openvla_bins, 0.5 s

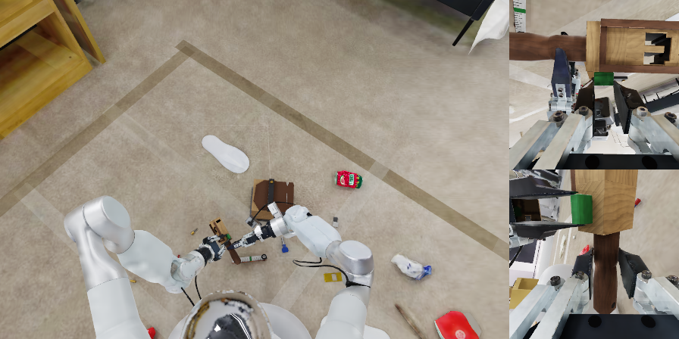R -97 307 1355, -90 42 14, 14 -3 99, 24. L -104 261 1324, 49 -24 84, -51 -86 5, 19. Camera 1531, 2 -43 -90

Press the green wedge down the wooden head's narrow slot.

127 127 126 128 126 128 0 129 127 126 127 127 127 78
